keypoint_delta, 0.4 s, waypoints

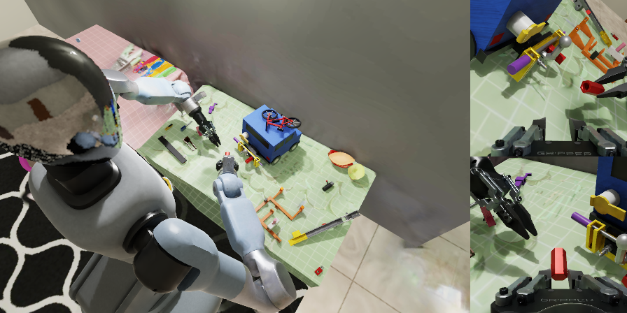R -33 1041 665, -3 62 79, 100 7 -2, 19. L -77 1057 759, 58 53 -62, -33 -55 -77, 27. Camera 1122, 0 84 55, 100 0 0

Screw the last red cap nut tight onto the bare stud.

R483494508561502499521503489 L500500500501503503499497497
